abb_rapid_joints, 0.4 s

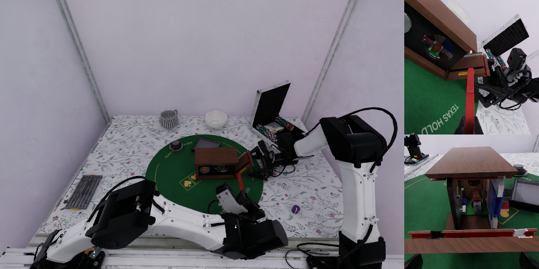R joints 9 127 65 -3 -78 -64, 361 -179 41, -7 98 -19, 100 6 -1, 95. L joints -88 142 104 -11 -76 -93, 188 -127 98, 98 -12 -18, 4 -71 71, 7. Camera -167 -1 655, 76 2 -65, 2 -100 0
T_ROB_R: MoveAbsJ [8.7,127.5,64.7,-3.1,-78.4,-64.5], vmax, fine, tool0;
T_ROB_R: g_MoveTo 94.6;
T_ROB_L: MoveAbsJ [-87.7,141.6,104.3,-10.7,-75.7,-92.8], vmax, fine, tool0;
T_ROB_L: g_MoveTo 7.3;

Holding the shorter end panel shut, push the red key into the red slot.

T_ROB_R: MoveAbsJ [10.7,127.5,62.7,7.2,-77.0,-56.5], vmax, fine, tool0;
T_ROB_R: g_MoveTo 94.5;
T_ROB_L: g_MoveTo 0.0;
